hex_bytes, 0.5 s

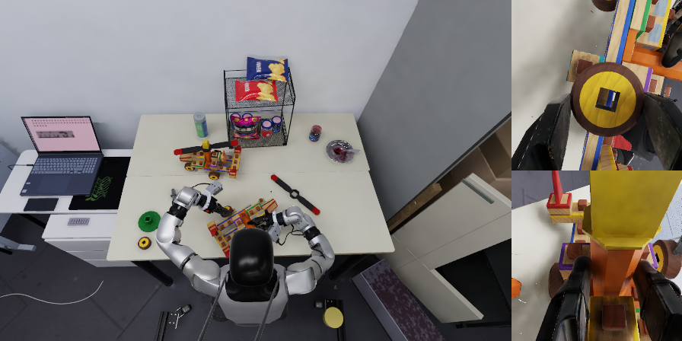R 6 1039 388, -92 36 -14, -38 -82 42, 28. L -106 1017 443, 72 69 -4, 53 -58 -61, 51. Camera 1169, 1 85 53, 100 -2 0

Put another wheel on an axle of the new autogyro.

800800800800800800FFF8967AD8747FF7F781ADF4
